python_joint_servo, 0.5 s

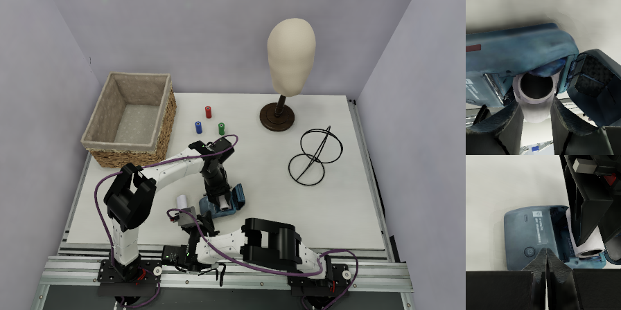R joints 86 124 76 -35 79 55, 184 60 58, 98 -3 -20, 6 -89 45, 0. L joints -42 113 84 -56 15 -55, 224 8 59, -11 -24 -96, 23 -95 21, 26. Camera -134 -28 991, 51 1 -86, 2 -100 0
right.servo_j([1.500, 2.162, 1.327, -0.615, 1.375, 0.968])
right.gripper.move(0.000)
left.servo_j([-0.726, 1.971, 1.467, -0.984, 0.268, -0.953])
left.gripper.move(0.026)

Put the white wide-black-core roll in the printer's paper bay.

right.servo_j([1.492, 2.193, 1.314, -0.605, 1.276, 0.976])
left.servo_j([-0.727, 2.017, 1.438, -0.921, 0.266, -0.955])
left.gripper.move(0.009)
